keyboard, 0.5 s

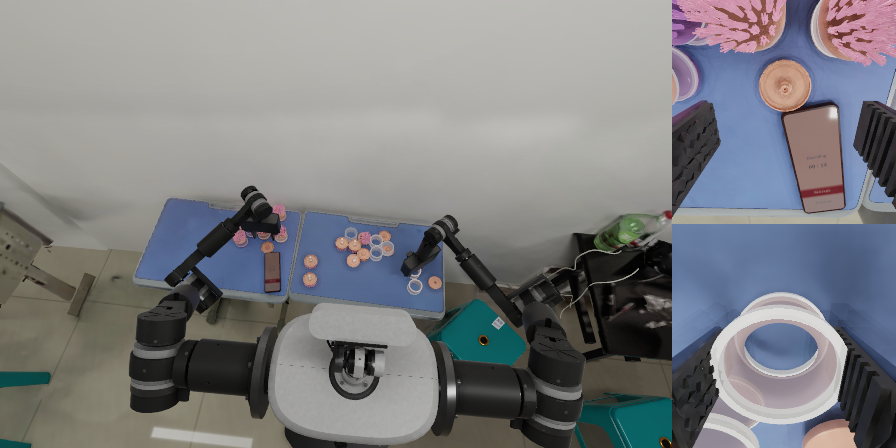R 324 1274 530, 0 100 0, 83 0 55, 47. L -259 1199 640, 0 100 1, 99 0 -11, 66. Camera 1301, 1 87 50, 100 -1 0

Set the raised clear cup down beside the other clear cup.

R> d1 r8 w1 z17 L> a4 f33 x1
